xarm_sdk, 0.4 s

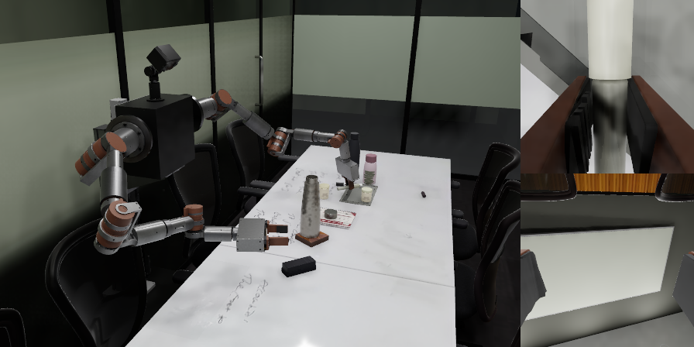R 600 -335 250, 95 31 0, -31 95 1, 72. L 644 663 50, 17 17 -97, 66 -75 -1, 17. Camera 987 -1615 943, -32 88 -34, 94 34 0
right.set_servo_cartesian([599.6, -335.3, 250.1, 87.1, 89.6, 105.0])
right.set_gripper_position(850)
left.set_servo_cartesian([644.0, 663.3, 50.1, -179.4, -13.9, 41.3])
left.set_gripper_position(200)

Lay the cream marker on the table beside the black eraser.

right.set_servo_cartesian([598.8, -333.1, 249.2, 87.3, 89.6, 105.4])
left.set_servo_cartesian([606.0, 571.6, 102.3, -178.6, -12.8, 29.9])
left.set_gripper_position(0)
